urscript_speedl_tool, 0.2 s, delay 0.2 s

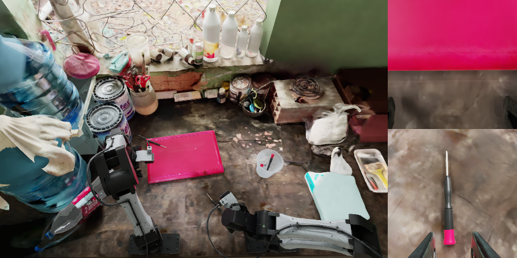R 106 922 226, -36 79 49, 80 -1 60, 32. L -286 960 449, 22 98 3, 15 0 -99, 98. Camera 984, -2 82 57, 100 3 0

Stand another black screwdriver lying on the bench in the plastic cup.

speedl(in_tool([0.003, -0.001, -0.003, 0.00, 0.00, 0.00]), a=5) # right
rq_move(171) # right
speedl(in_tool([0.000, 0.000, 0.000, 0.00, 0.00, 0.00]), a=5) # left
rq_move(0) # left
